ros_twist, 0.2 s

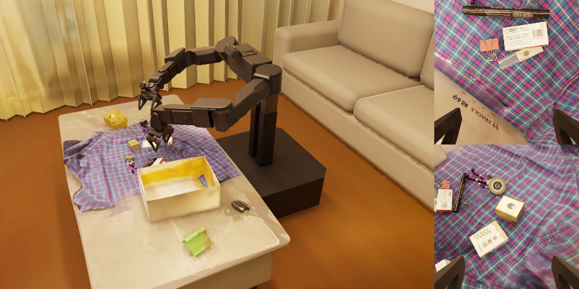R 612 -177 174, 58 53 -62, 60 -79 -11, 76. L 637 147 153, 5 -3 -100, -79 -61 -2, 80. Base. Camera 1032 1644 1200, -34 -75 -56, -91 41 0

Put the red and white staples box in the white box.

right_twist: {linear: {x: -0.020, y: -0.117, z: 0.039}, angular: {x: 0.11, y: -0.64, z: 0.66}}
right_gripper: {position: 0.077}
left_twist: {linear: {x: 0.027, y: -0.229, z: -0.107}, angular: {x: 0.01, y: 0.15, z: 0.39}}
left_gripper: {position: 0.086}
cmd_vel: {linear: {x: 0.000, y: 0.000}, angular: {z: -0.02}}
